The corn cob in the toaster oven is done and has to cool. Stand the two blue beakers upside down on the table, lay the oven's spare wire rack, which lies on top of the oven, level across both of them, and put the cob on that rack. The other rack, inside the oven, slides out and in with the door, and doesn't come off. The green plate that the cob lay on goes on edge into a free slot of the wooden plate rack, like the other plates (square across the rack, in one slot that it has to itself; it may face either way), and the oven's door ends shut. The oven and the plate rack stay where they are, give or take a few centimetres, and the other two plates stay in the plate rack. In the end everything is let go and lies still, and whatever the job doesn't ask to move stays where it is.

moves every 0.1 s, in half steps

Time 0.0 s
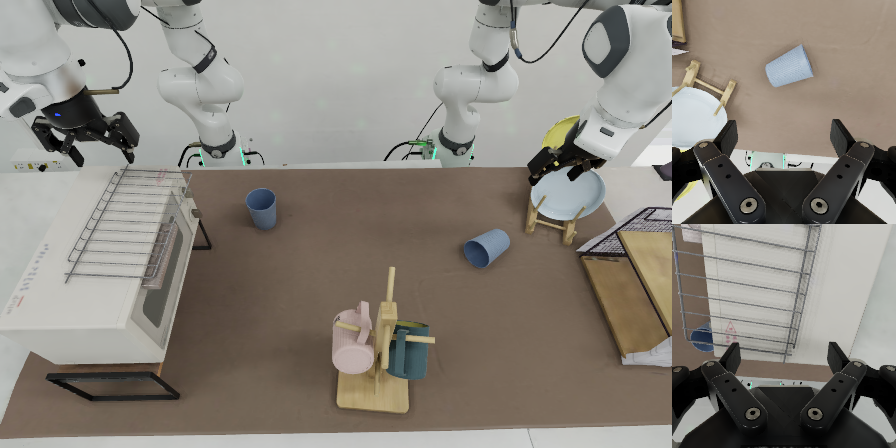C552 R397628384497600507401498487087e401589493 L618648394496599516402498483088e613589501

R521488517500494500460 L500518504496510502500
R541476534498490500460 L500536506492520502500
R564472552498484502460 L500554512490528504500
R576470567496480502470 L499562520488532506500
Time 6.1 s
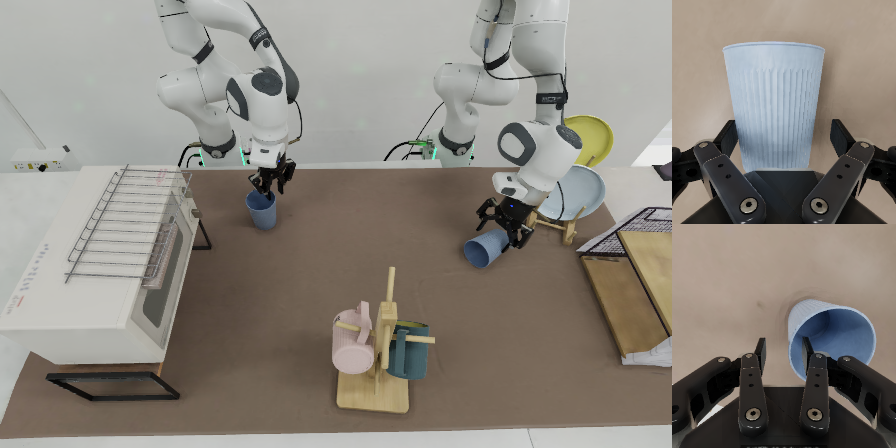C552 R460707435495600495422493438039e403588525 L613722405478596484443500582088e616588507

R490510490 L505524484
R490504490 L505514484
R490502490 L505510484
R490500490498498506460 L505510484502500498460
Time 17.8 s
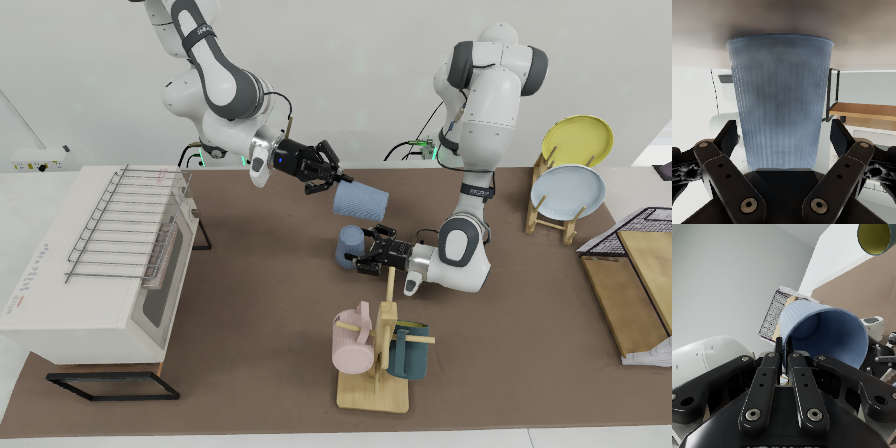C552 R513651396591512461472589463006e400587505 L513712398410518541459500409088e596619456

L577464465
L596442460
L587408465502502498500
L569378473504500498500
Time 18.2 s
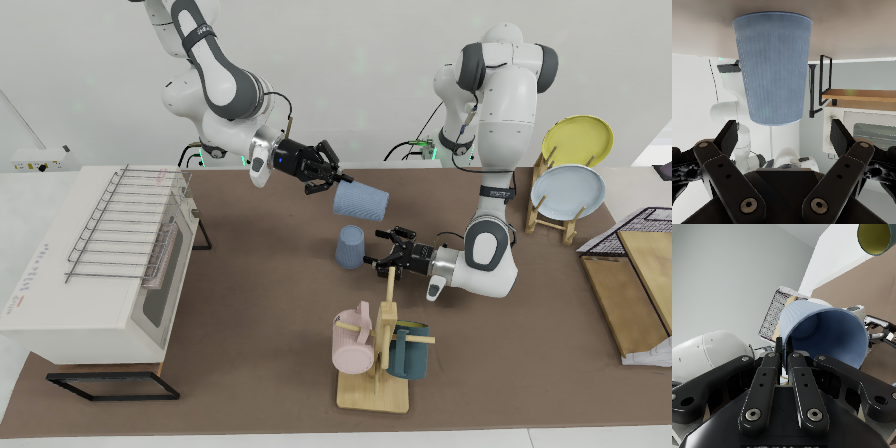C552 R513651396591512461472589463006e400587505 L525703391409514539460498408088e601618456

L553360480506498502500
L545352484506498504500
L543352482508494506500
L543354476510492510500
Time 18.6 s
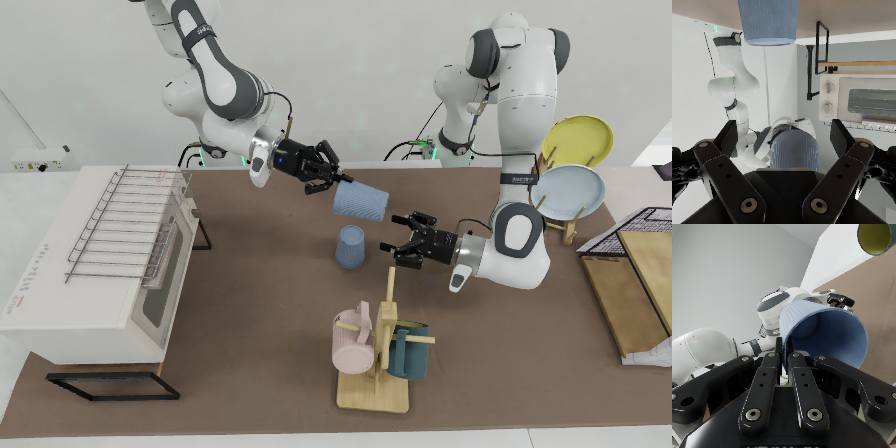C552 R513651396591512461472589463006e400587505 L532680386408509538462498408088e606612461

L543354470512490512500
L543354470511490514500
L529400479510492508500
L514444491508496502500
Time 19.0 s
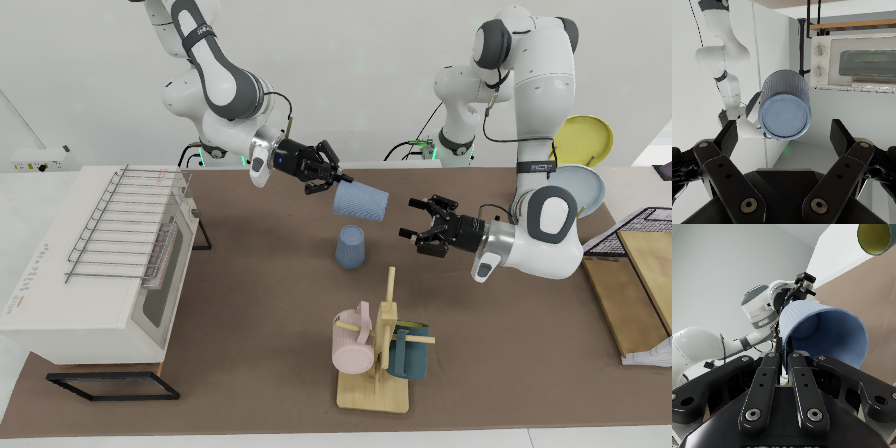C552 R513651396591512461472589463006e400587505 L539661382406501534466498406088e610609464

L500480498506498500500
L494494502506498500500
L492496502506498498500
L494498502506498498500
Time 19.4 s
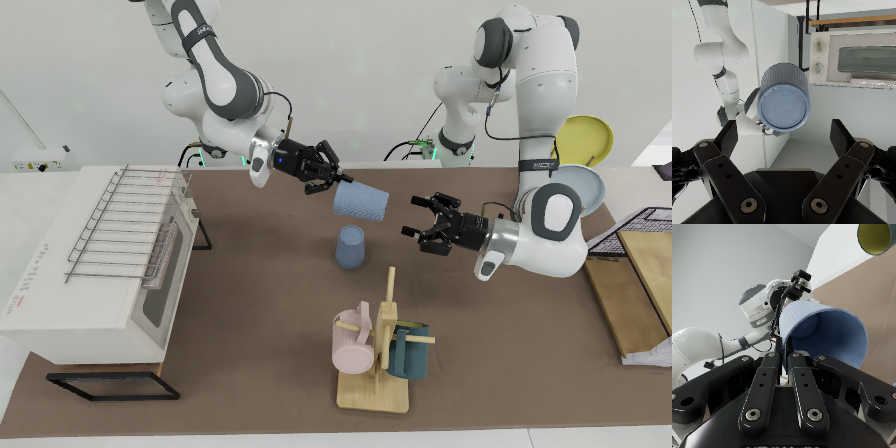C552 R513651396591512461472589463006e400587505 L539659381406500534466499406088e610608465

L494500504
L494500504
L494500504
L496500502
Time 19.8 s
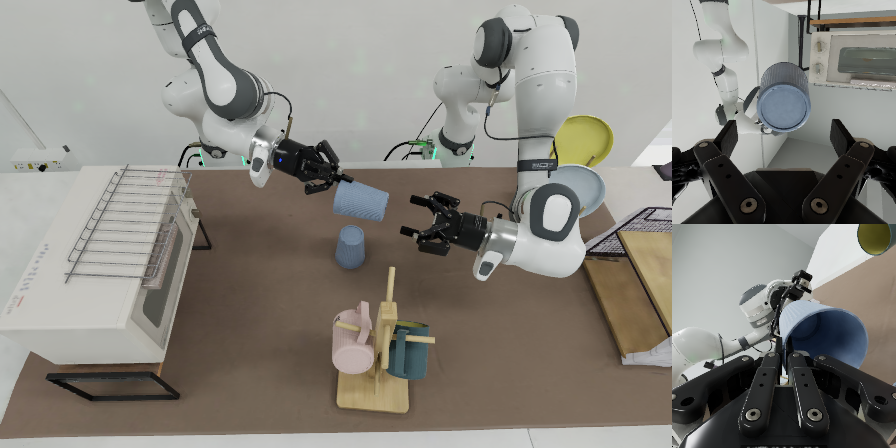C552 R513651396591512461472589463006e400587505 L539659382406500534466500406088e610608465

hold
hold
hold
hold
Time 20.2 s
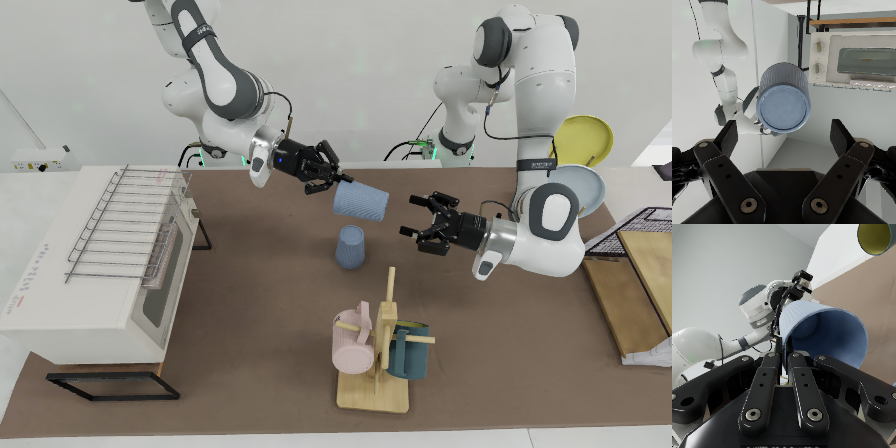C552 R513651396591512461472589463006e400587505 L538659382406500533467501406088e610608465

hold
hold
hold
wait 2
L480502507
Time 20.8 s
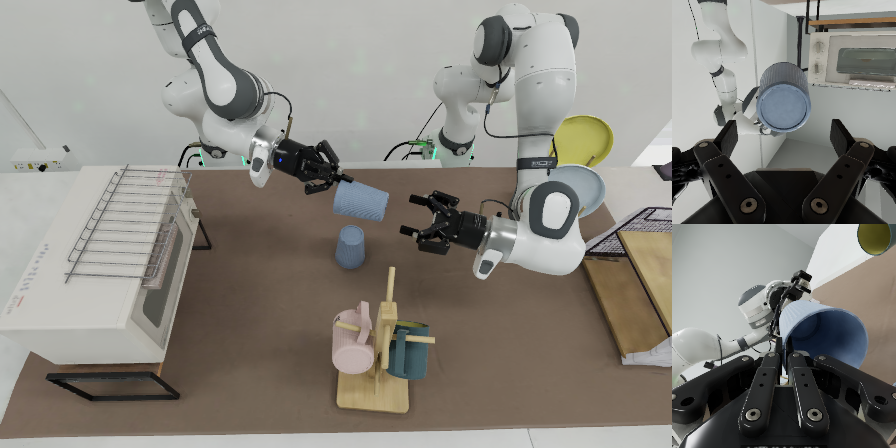C552 R513651396591512461472589463006e400587505 L538659382406500533467501406088e609607466

L457504514
L443502520
L439500522
L447498522
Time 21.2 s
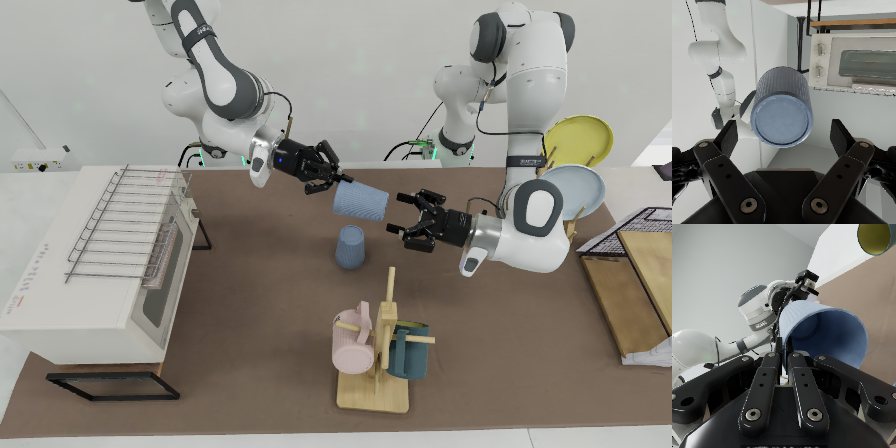C552 R513651396591512461472589463006e400587505 L532660384406501533467501406088e607607467

L467496515
L478496511
L482498509
L482498507
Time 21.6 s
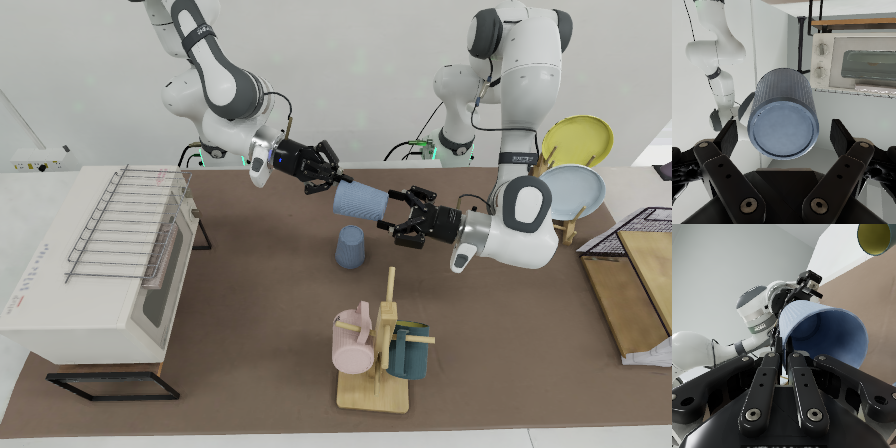C552 R513651396591512461472589463006e400587505 L527660386406501533467501406088e606606468

L480498507
L480498509
L480498509
L480498507
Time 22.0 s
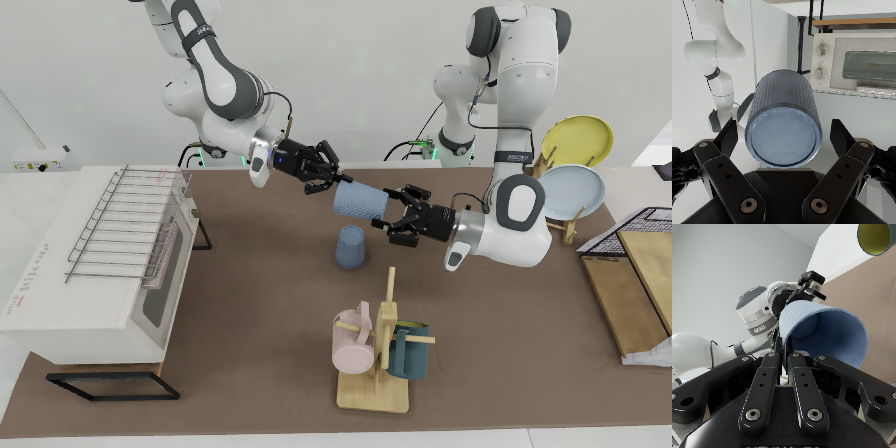C552 R513651396591512461472589463006e400587505 L524660387406501533467502406088e605605469

L486498505
L490496504
L496496502
L498496502498500502460
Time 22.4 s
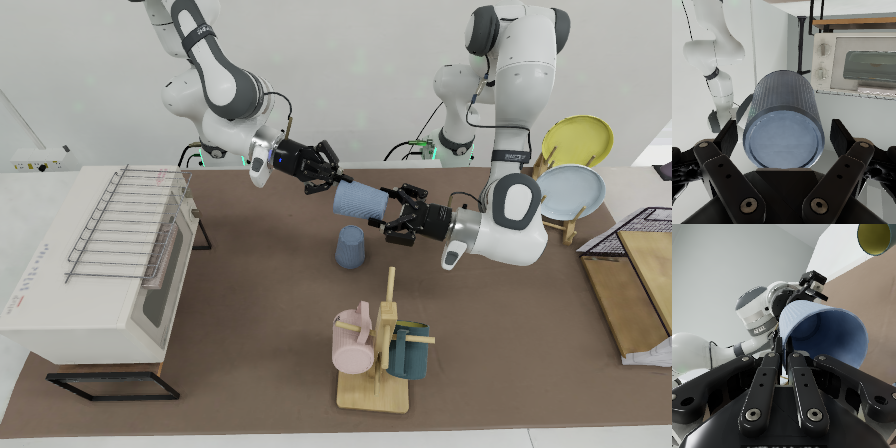C552 R513651396591512461472589463006e400587505 L522660387406501533467502406088e605605469

L498498500498500502460
L498498500498500502460
L498498500498500502460
L498498500498500502460
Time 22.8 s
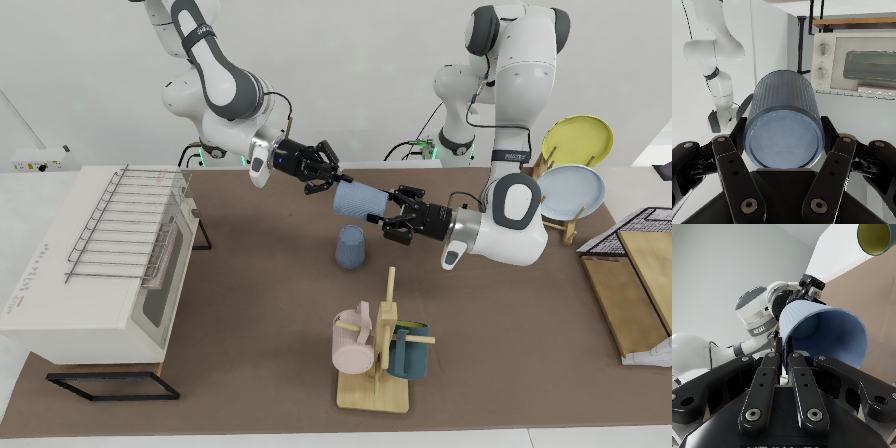C552 R513651396591512461472589463006e400587505 L522660387406501533467502406070e605605469

L498498500498500502460
hold
hold
hold
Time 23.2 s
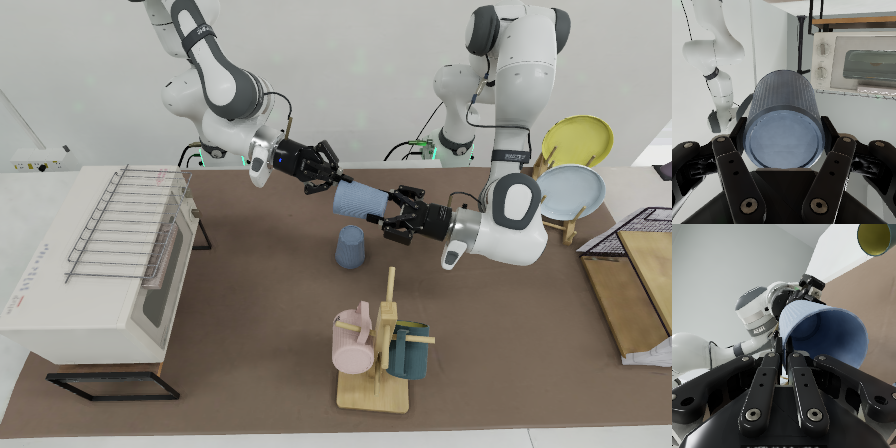C552 R513651396591512461472589463006e400587505 L522660387406500533467501406070e605605469

hold
hold
hold
hold
hold
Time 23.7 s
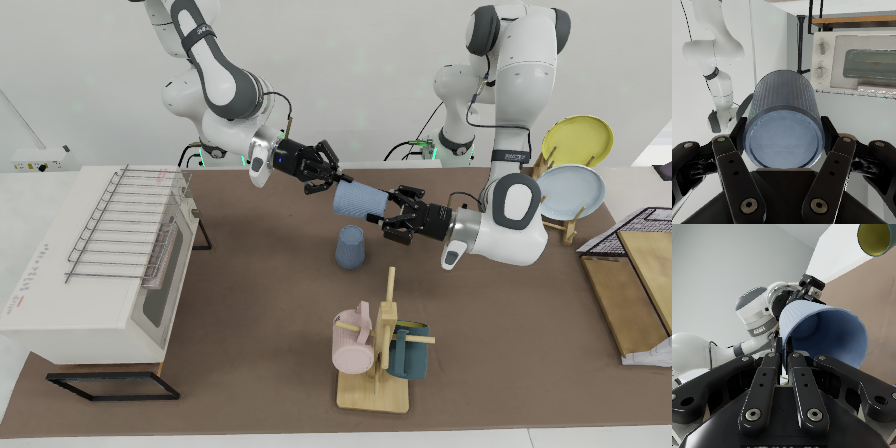C552 R513651396591512461472589463006e400587505 L522660387406500533467501406070e605605469

R502500502502500498530
R502500502502500498530
R502500502502500498530
R500502500500500500518 L504502500
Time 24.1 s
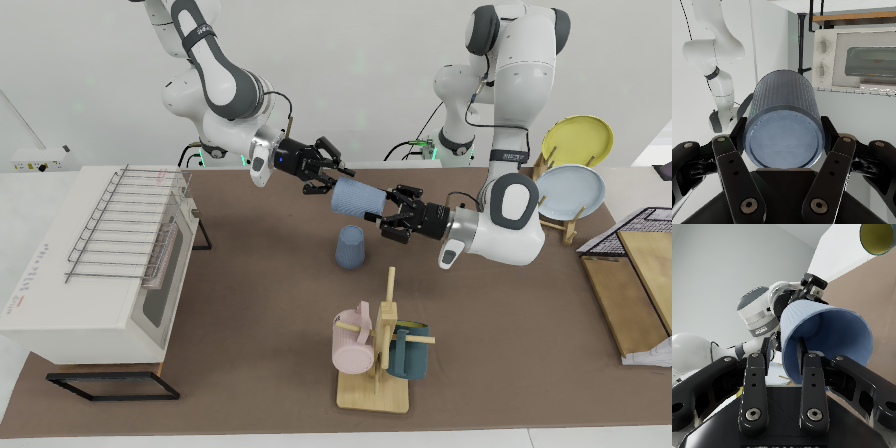C552 R513650396592512461473589463030e400587505 L521659388406500533467500406070e605605469

R498504500500500500505 L508504496
R496504498 L510504496
R496504498 L508502496
R496504500 L508502498
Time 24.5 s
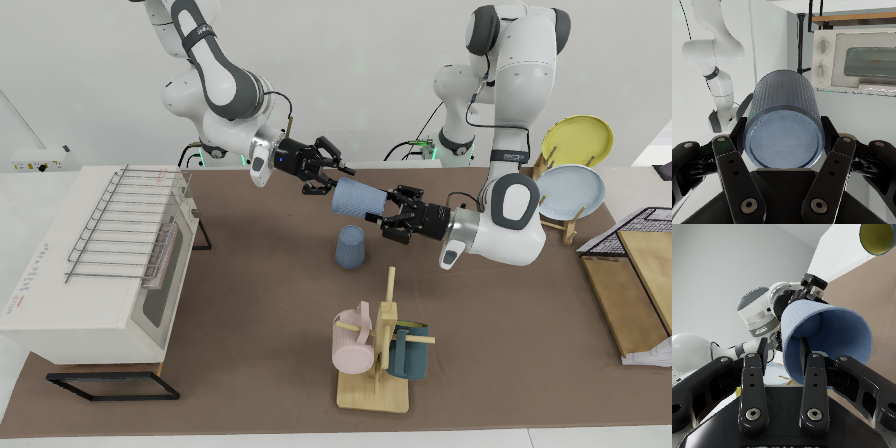C552 R513650396592512461473589463035e400587506 L521659388406500533467500406070e605605469

R498504500 L504502500
L502500500
hold
hold
R474496509
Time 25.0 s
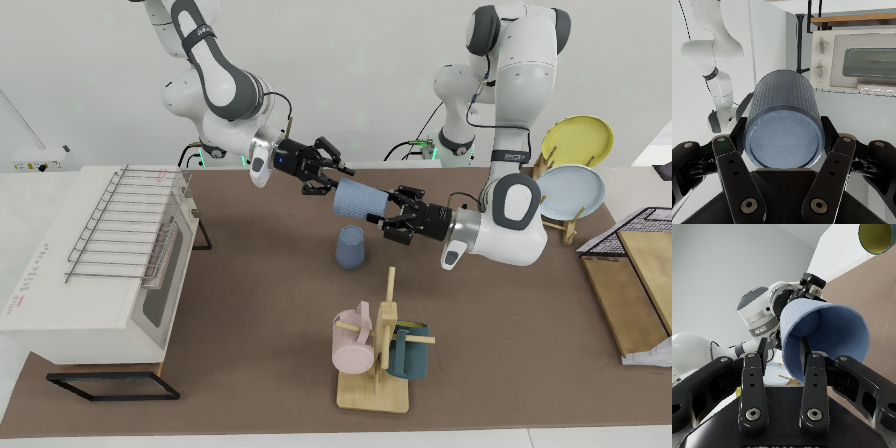C552 R513651396592512462473589463035e400587506 L522660387405500532468500405070e605605469

R451494518
R425484527498494506500
R407474534496488512500
R411466537497486514500
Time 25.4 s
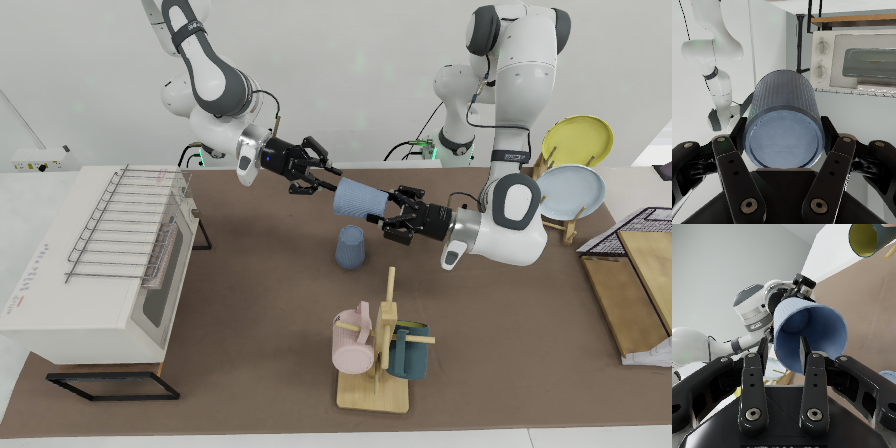C552 R504651398592515463470587461035e395587509 L522660387405500532468501405070e605605469

R423460525495482520500
R439462516495476530500
R450464502493472536500 L487516524498502494490
R456464490492470540500 L476534543496502490490
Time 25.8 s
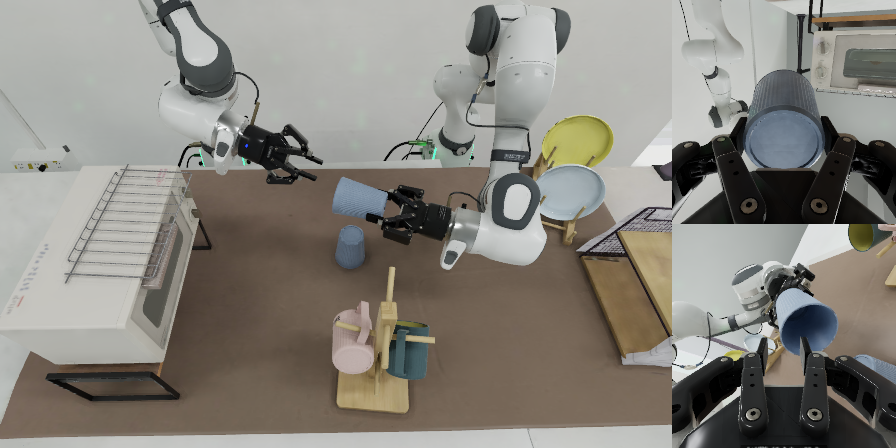C552 R495647400593526473464582455035e388588515 L522660387406500533467501406070e605605469

R465466481491472536500 L466552563493502480490
R469468473493476534500 L461562573487500471490
R473474471493480530500 L465560573483498471490
R473478467493478534500 L467560577481498465490
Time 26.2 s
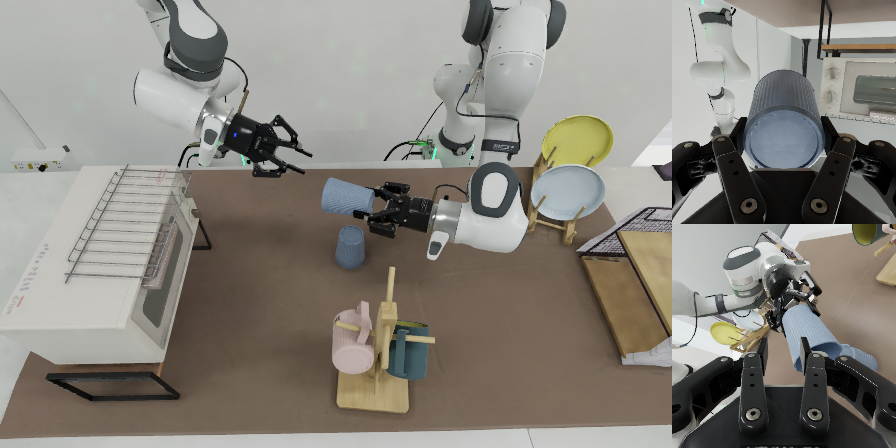C552 R489641400590541486458572444035e388588516 L515668397407513534466503406070e602601475

R469480461493476538500 L469562579480498459490
R477486461495482532500 L480548561481500467490
R476484453495482534500 L480544559481500465490
R472486453492478540500 L480546559481500461490
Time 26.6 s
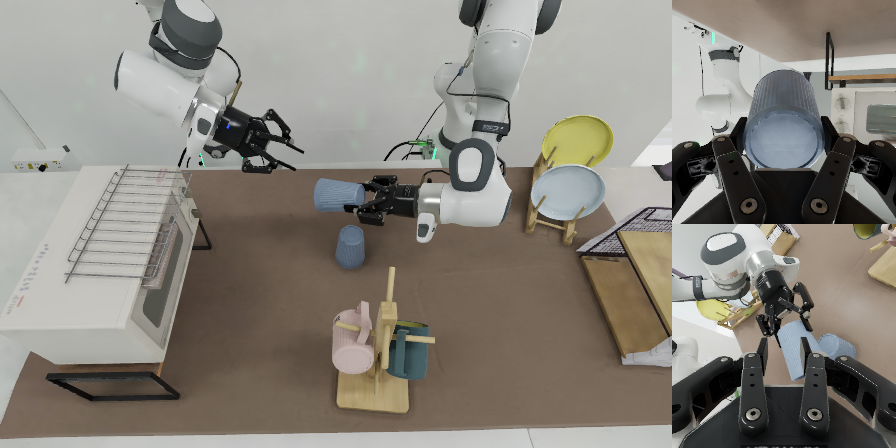C552 R484638399584554495456563436035e390587514 L511675405411532532466501406070e601596484

R464484451492474546500 L478554559482498453490
R458478444490474548500 L474552561480500449490
R456478440490474548500 L476548561480500449490
R454480438490474548500 L480544557480500449490
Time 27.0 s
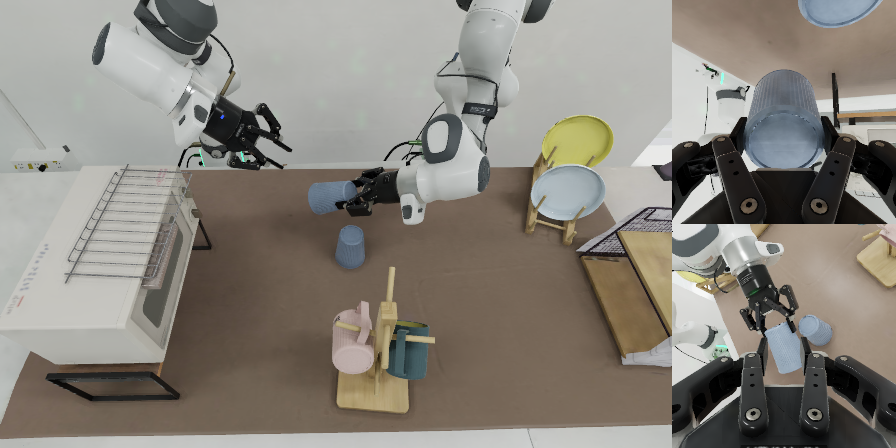C552 R478634396572570504455550426035e394587508 L506682413422556529466501406070e600592493

R454482438490472548500 L482542551478500449490
R452482436488472550500 L484542547478500449490
R448484434486470550500 L484540545478500451490
R445484432486468550500 L486538544478500451490
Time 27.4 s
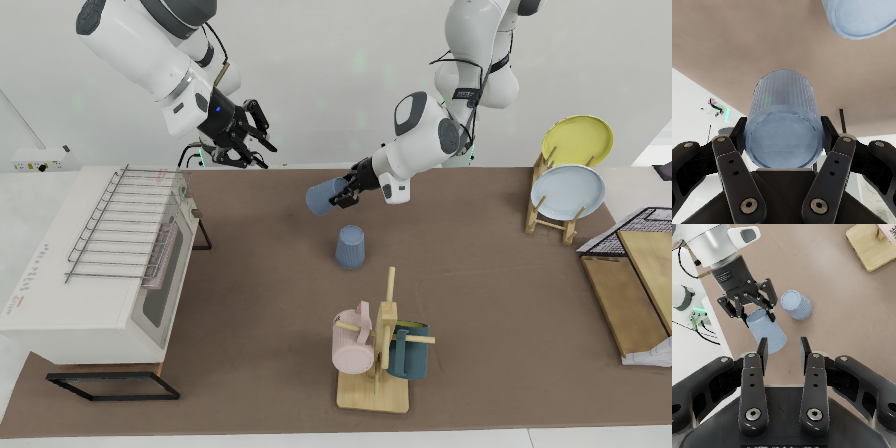C552 R470631393554583510458538418035e400587500 L503688420440577522466501406070e599591500

R441484430486468550500 L486536540478500451490
R439486430484468549500 L487536538478500451490
R435486427484468549500 L485534535478502451490
R433488427484468549500 L485532533478502453490
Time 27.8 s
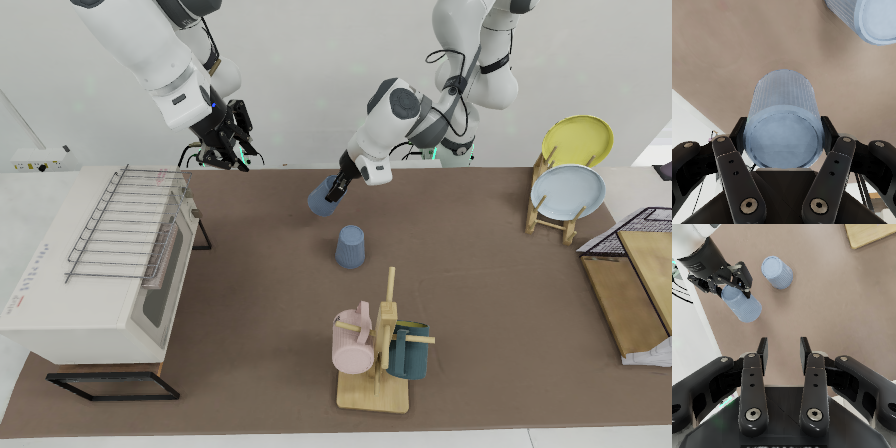C552 R461629387533593513465525409035e406589491 L501693427463592514467501406070e598590503

R429488425484468549500 L483530529480502453490
R425490423484466549500 L479526525480502453490
R419494421486468548500 L475530521482502455490
R415496419486468548500 L471536517484504457490
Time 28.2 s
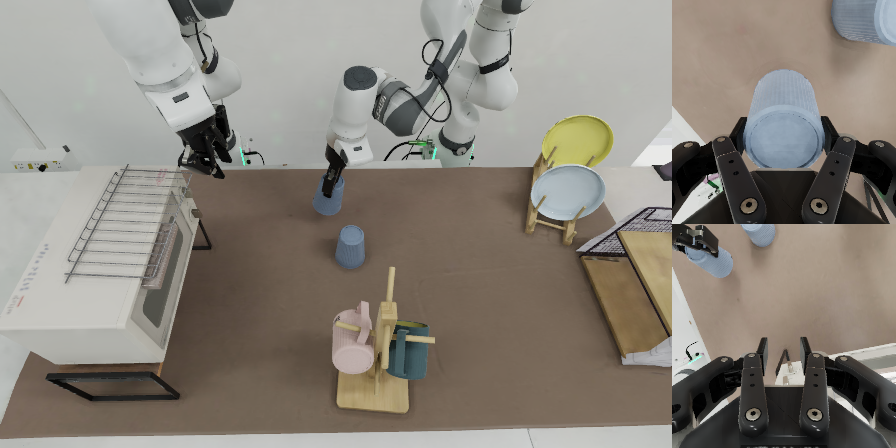C552 R449628381511599511477513403035e412592483 L501696432486599504468499405070e595591503

R435498431489476538500 L474534507489504470490
R434500433489480534500 L476542501495504480490
R428504433489480534500 L480550495497504486490
R420504435489480534500 L486554493498504488490
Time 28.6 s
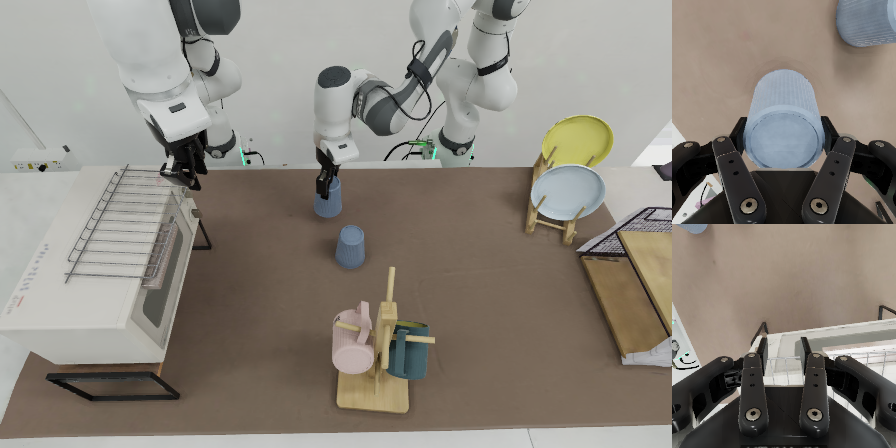C552 R439629374495600507487507401035e414595478 L500702434497600500468499405070e592592500

R424508437491482530500 L484548495498504492490
R434510439491486524500 L482540495498504496490
R444510440489488520500 L480530493
R454510444489490516500 L480524493
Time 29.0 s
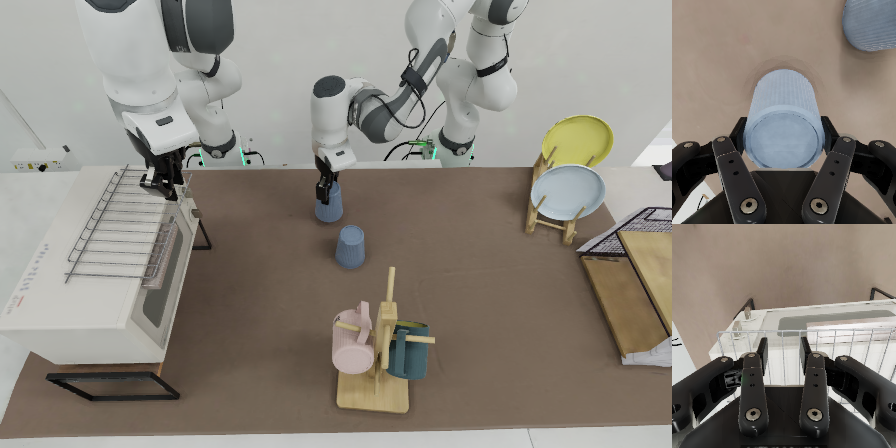C552 R430631369486599505493504400035e414596476 L500707434500600500468500405070e589593498

R462508451491492516500 L482520495
R468508457491492514500 L482518495
R471508461491492514500 L482518495
R477506463494494512500 L484518495
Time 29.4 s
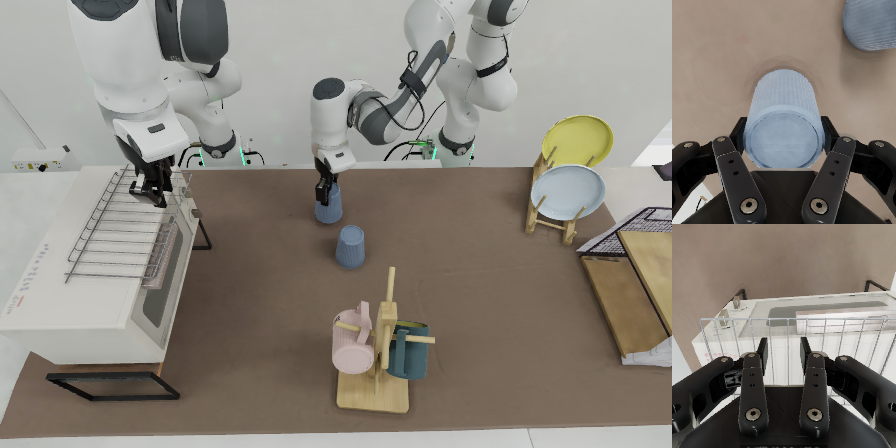C552 R426631366483599504495503400035e414596475 L500708434500600500468500405070e589594497

R483506469494494510500 L484522495
R487504471494496510500 L484526495
R491502474494496510500 L484530497
R491502476494496510500 L486528497
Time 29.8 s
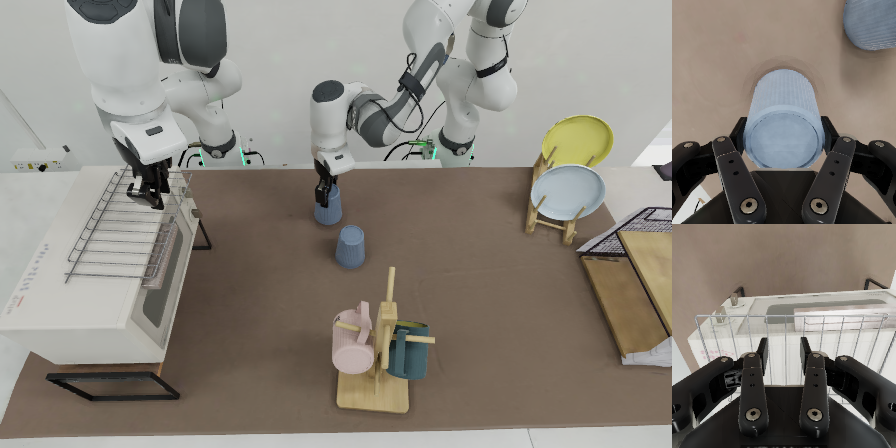C552 R425632366483598504496503400035e414596475 L499709433500600500468500405070e588594497

R493502476494496508500 L486524497
R493502476494496508500 L488518498
R497502480496498508500 L488514500
R499502486498498506500 L488512500
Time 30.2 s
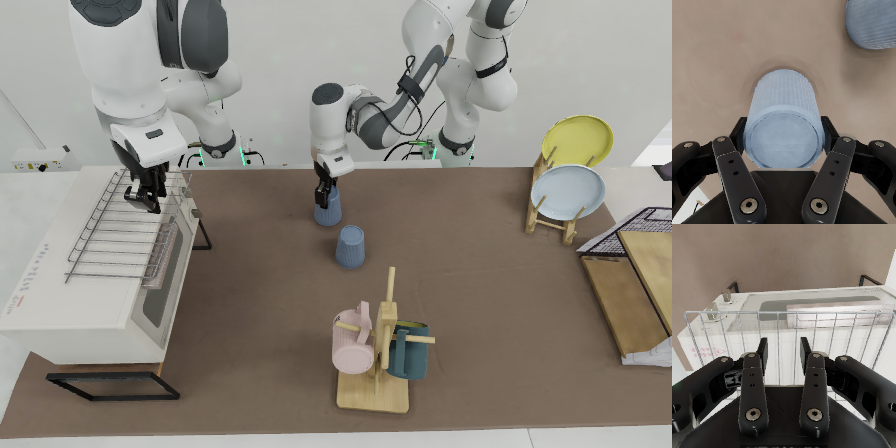C552 R424632364481598502497501400035e415597475 L499710433500600500468500405070e588594496

R500500492 L488512500498504500518
R502496496 L488512500498504500518
R500492498 L492510500498504500518
R500492498 L494506498500502500513
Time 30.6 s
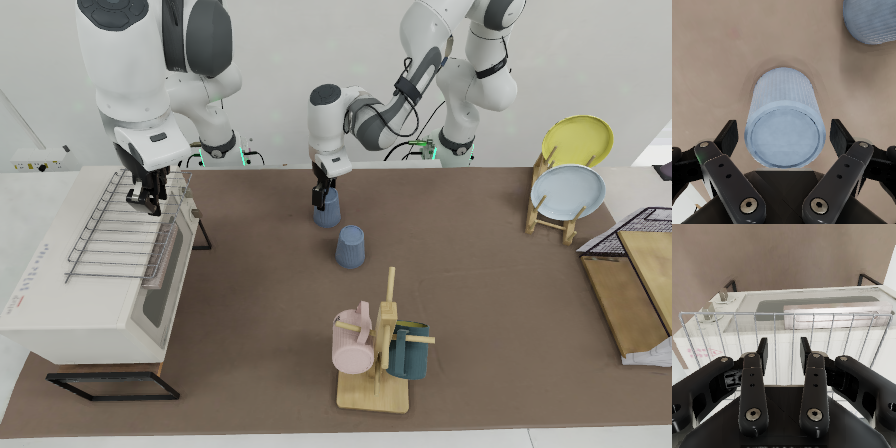C552 R424633363479598501497501400035e415597474 L498712433500600499466499406087e587595495

R500494500
hold
L500496496
L500496496
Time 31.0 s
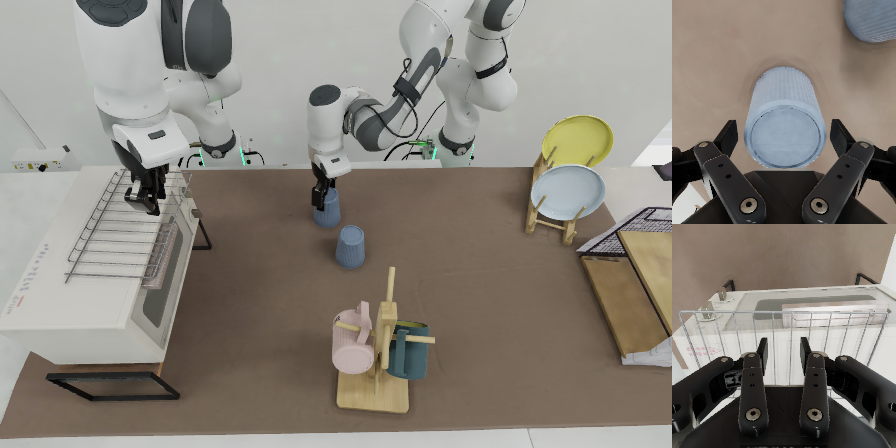C552 R424632362479598500497500400035e415597474 L497712433500600499466499406088e587595495

hold
hold
hold
hold
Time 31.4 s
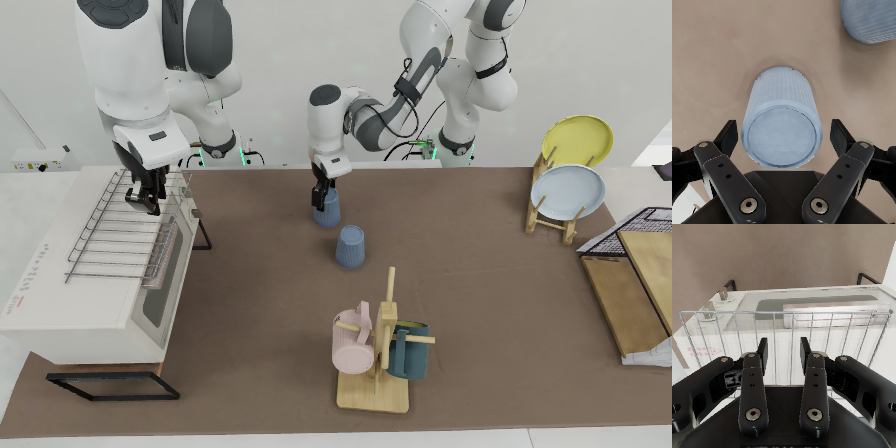C552 R424632363479598501497500400035e415597474 L497712433500600499466499406088e587595495

hold
hold
hold
hold
hold
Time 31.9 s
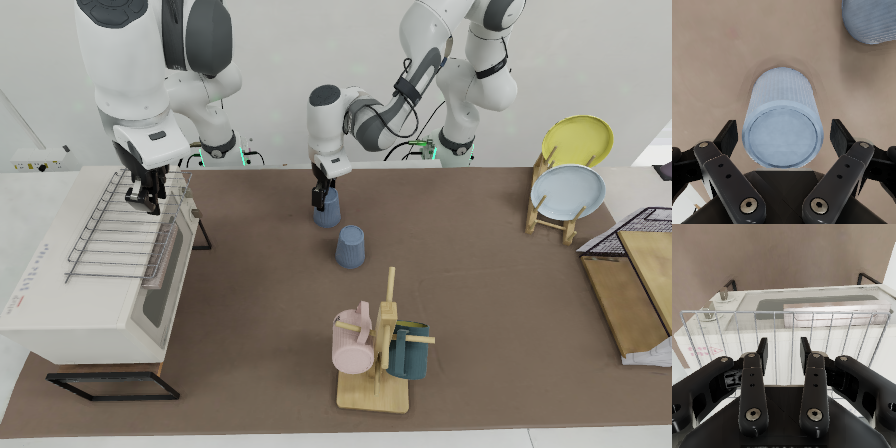C552 R424632363479598501497501400035e415597474 L498712433500600499466499406088e587595495

hold
R500522502 L500474502
R498546502 L500446502
R498554502 L506418498500502500500
R498556502 L514400499500504502500
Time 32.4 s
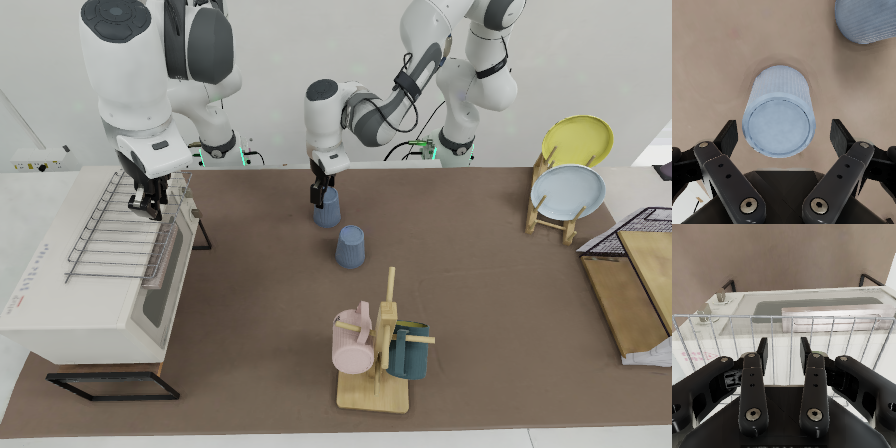C552 R423636362478598502498502400035e415597474 L497706432501600499466500406088e588595496

R500548508 L522394499500506502500
R500536510 L542406492502514504500
R502528512 L561422484504522506500
R501524516494502498500 L575438477506526506500
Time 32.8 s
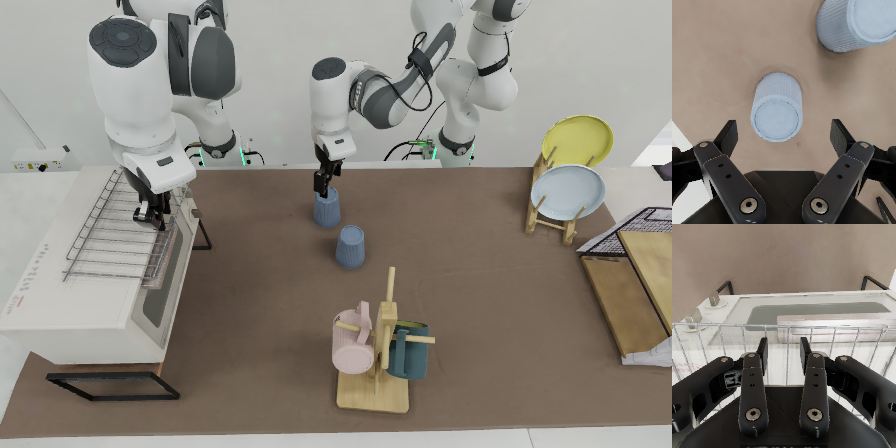C552 R423641361478598502498502400035e415597474 L502693429501600499459500409088e592592500

R501520516496504498500 L563458482504520506500
R501520516 L567462483504520506500
R501520516 L571462485504522506500
R501520516 L581456483506526506500
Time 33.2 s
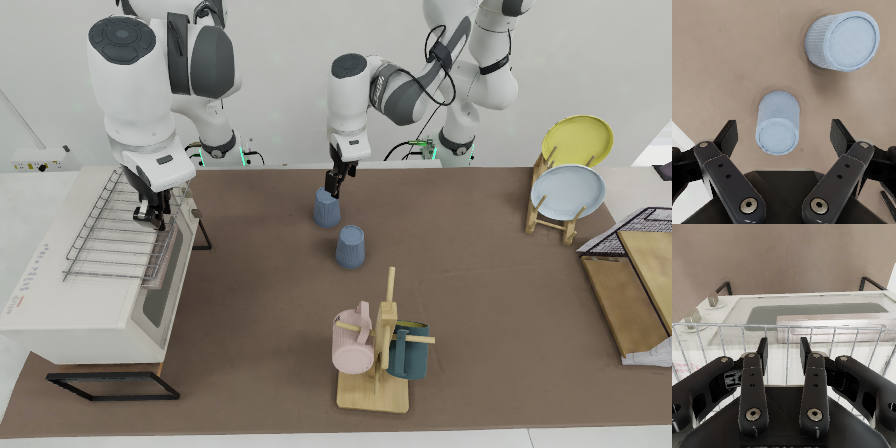C552 R423641361479598501498501400035e415596475 L511687423500600501449501414088e596591502

R501520516 L566464491504520506500
R501520516 L568460489504520506500
R499520518 L570458489504522506500
R499522516 L577454485504526506500
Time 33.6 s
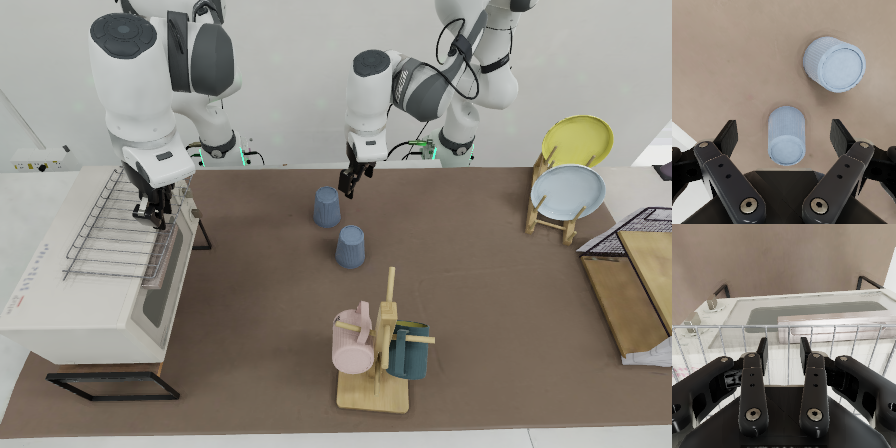C552 R423641361479598499497498400035e414595477 L519683419499600503441502419088e599590504

R499520514 L562462490504520506500
R498514506502500502464 L563458486504520508500
R496506500502500502464 L563456484504522508500
R494500496500500502465 L571450479504526508500
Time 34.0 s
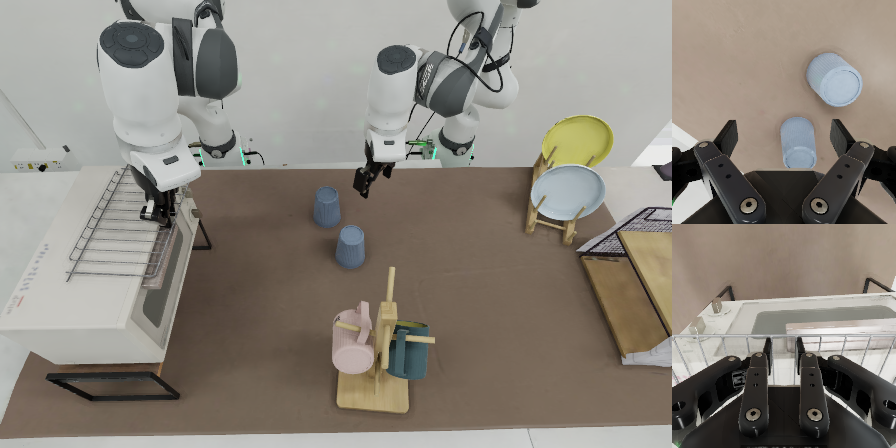C552 R424644363479598501497500400025e413594479 L529678415499600504433502426088e601589506

R494496496500500500474 L555458484504520508500
R494496496500500500475 L557456484504520508500
R494496496500500500475 L559456482504524508500
R494496496 L567450479506526508500
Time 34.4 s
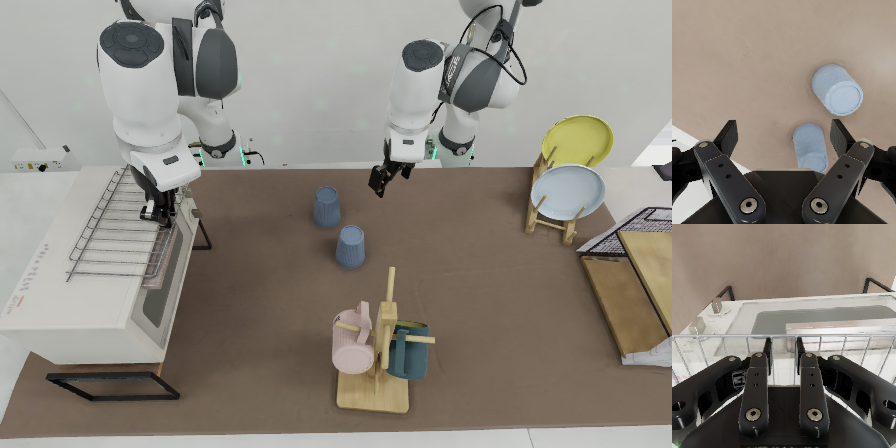C552 R424644363479598501497500400025e413594479 L538672410499600506425503434088e604589506

R494496496 L553458484504520508500
R494496496 L555456482504520510500
R494496496 L555456480504524510500
R494496496 L565450476506528510500
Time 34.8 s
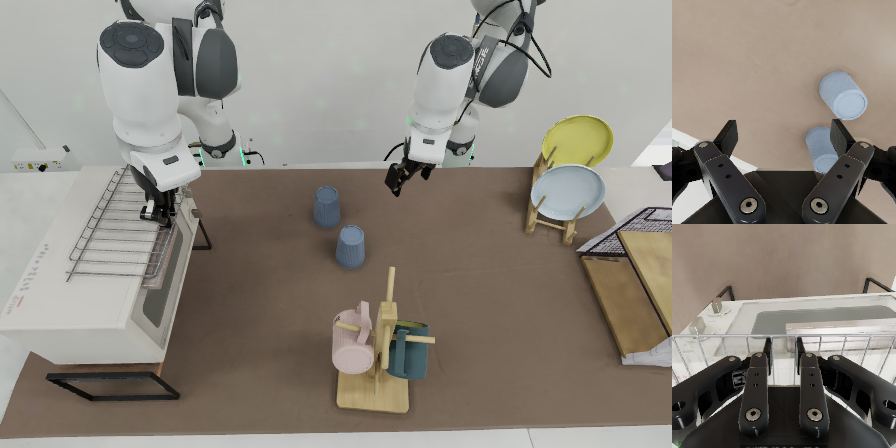C552 R424644363479598501497500400025e413594479 L549666405498600508417503445088e605589506

R494496496 L551458482504520508500
R494486496 L551458478504520508500
R494476496 L551458476504522508500
R494466496 L561454470506528508500
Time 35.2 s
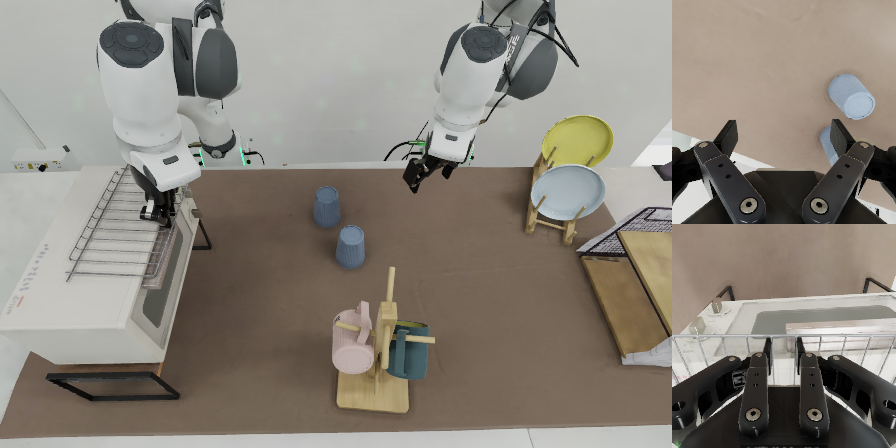C552 R424644363479598501497500400025e413594479 L557661402498600510412503453088e606589505

R494466496 L547464474504522508500
R494452496 L549464468504522508500
R496444496 L549464466506524508500
R506440494 L555460462506526508500
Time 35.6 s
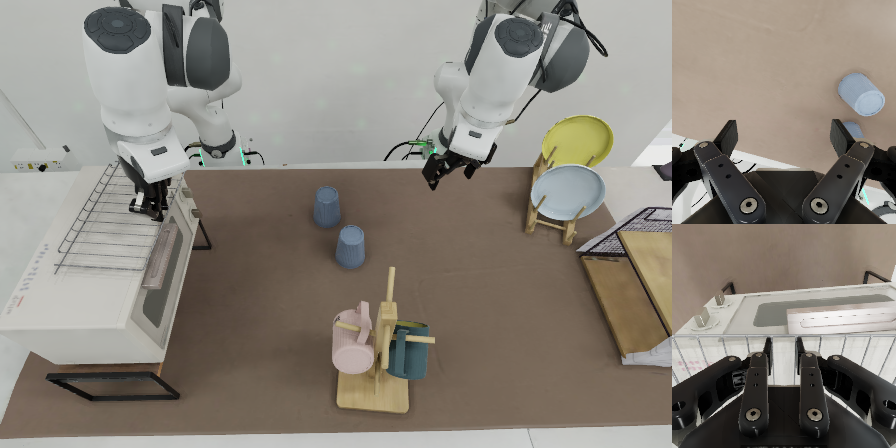C552 R421639364479598501494500400025e413594478 L568654397498599512406502465088e607589503

R512450492 L545466466504520508500
R516466489500494500490 L539470467504518508500
R517482487502494500490 L529474473504516508500
R517492487502494500490 L525476477504516508500
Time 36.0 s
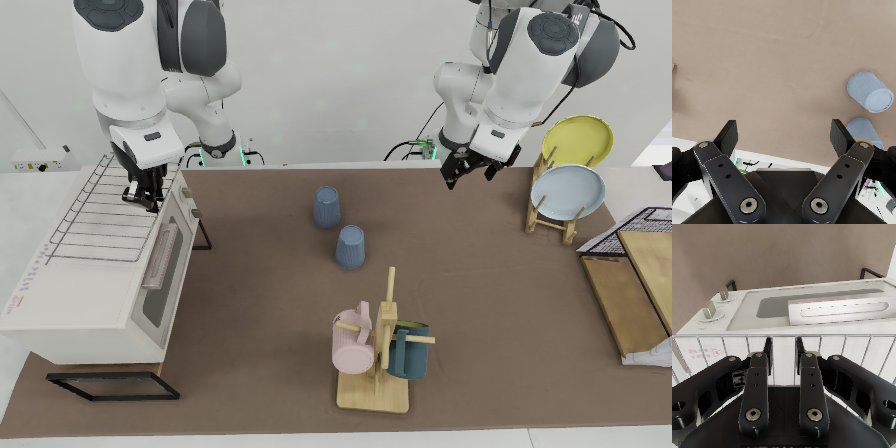C552 R421634364479598500494499400025e413595478 L575650393498599514404502473088e607590499

R517494487502494500490 L521478479502514508500
R516492489502494500490 L519480481502512508500
R516490489502494500490 L515484485502510508500
R516490489 L511486486502508506500
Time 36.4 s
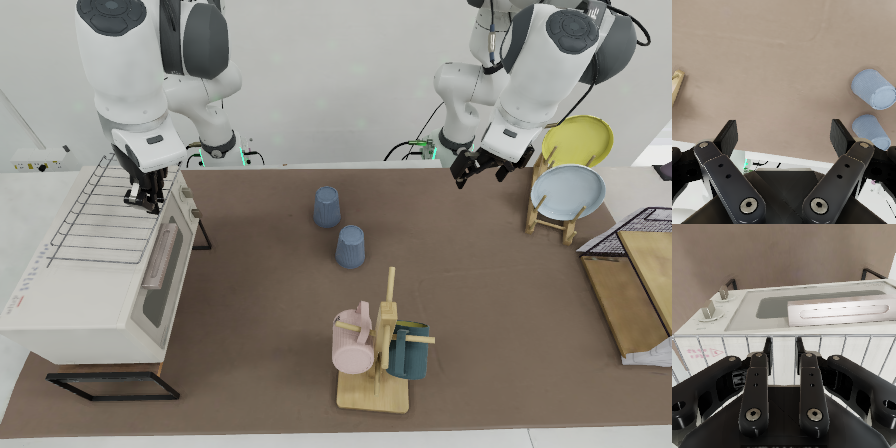C552 R422635364479598501495500400025e414595477 L579648391498599515402501478088e607591496

R514490491 L508486488502508506500
R512492494 L508486488502508506500
R506494498 L510486488502508506500
R502496502 L508490490502506506500
